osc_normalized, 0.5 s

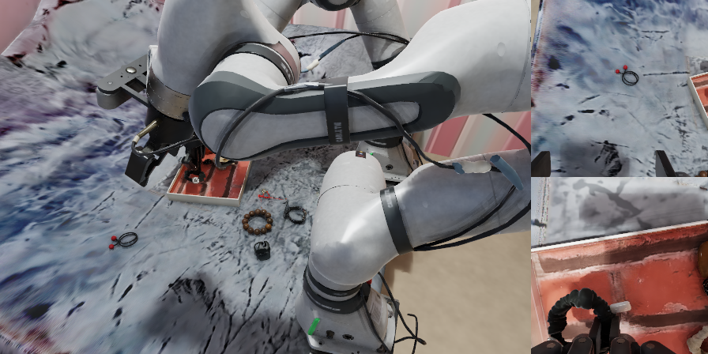R 527 24 65, 1 5 -100, 11 -99 -5, 12. L 346 359 388, 46 -1 -89, 1 -100 1, 89. Camera -21 701 767, 30 -69 -66, -91 -40 0

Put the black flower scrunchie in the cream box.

[0.058, 0.071, -0.114, -0.003, 0.001, 0.000, 1.00, 0.000, 0.000, 0.000, 0.000, 0.000, 0.000, -0.99]
